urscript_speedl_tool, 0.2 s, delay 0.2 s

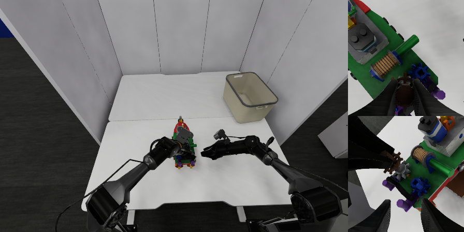R 133 701 359, -81 56 15, 49 52 70, 35. L 37 701 378, 33 85 42, 79 -1 -61, 17. Camera 929, -2 76 65, 100 3 0

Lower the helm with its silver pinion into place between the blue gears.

speedl(in_tool([0.000, 0.000, 0.000, 0.00, 0.00, 0.00]), a=5) # right
rq_move(165) # right
speedl(in_tool([-0.004, 0.008, 0.015, 0.02, -0.02, 0.01]), a=5) # left
rq_move(254) # left
